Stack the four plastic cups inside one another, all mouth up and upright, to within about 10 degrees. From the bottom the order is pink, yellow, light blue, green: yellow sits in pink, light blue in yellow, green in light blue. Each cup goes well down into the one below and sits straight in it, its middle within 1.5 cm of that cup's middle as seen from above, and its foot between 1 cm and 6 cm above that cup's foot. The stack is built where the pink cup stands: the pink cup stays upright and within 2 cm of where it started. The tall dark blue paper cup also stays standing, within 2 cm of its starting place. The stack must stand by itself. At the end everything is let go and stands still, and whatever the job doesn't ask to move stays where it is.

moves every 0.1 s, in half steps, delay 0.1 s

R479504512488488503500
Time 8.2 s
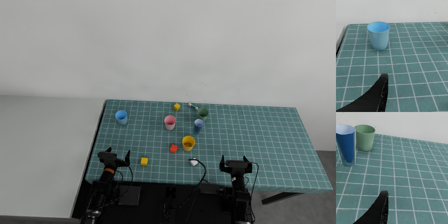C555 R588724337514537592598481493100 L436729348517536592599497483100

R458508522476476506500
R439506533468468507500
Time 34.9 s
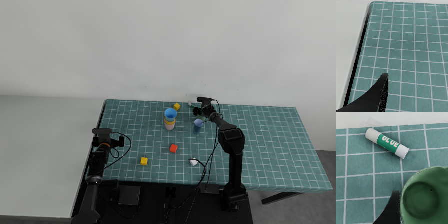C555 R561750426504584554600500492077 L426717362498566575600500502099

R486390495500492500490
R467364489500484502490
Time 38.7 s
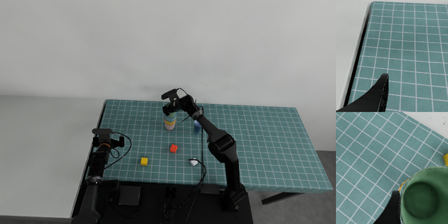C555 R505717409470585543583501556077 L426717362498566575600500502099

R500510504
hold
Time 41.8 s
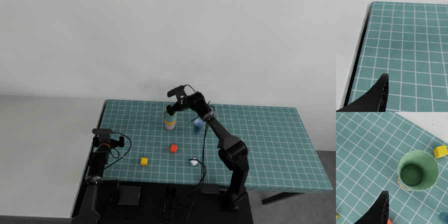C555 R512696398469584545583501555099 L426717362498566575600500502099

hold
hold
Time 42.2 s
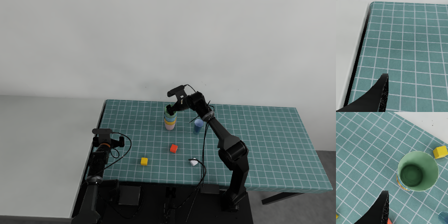C555 R512696398469584545583501555099 L426717362498566575600500502099

hold
hold
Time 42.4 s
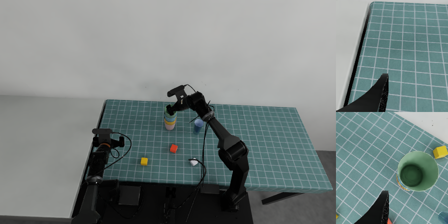C555 R512696398469584545583501555099 L426717362498566575600500502099

hold
hold
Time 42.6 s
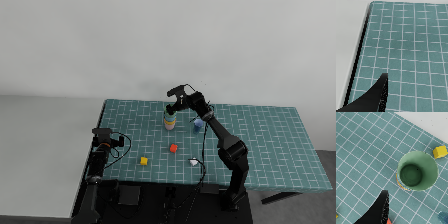C555 R512696398469584545583501555099 L426717362498566575600500502099

hold
hold
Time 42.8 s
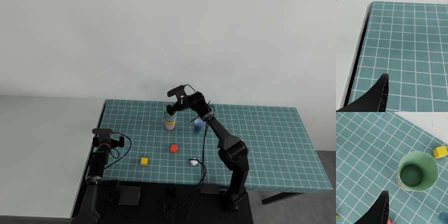C555 R512696398469584545583501555099 L426717362498566575600500502099

hold
hold
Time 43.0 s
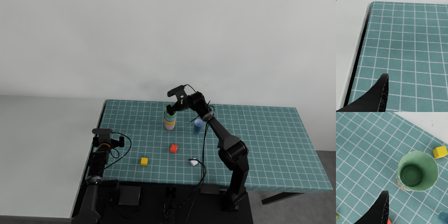C555 R512696398469584545583501555099 L426717362498566575600500502099

done
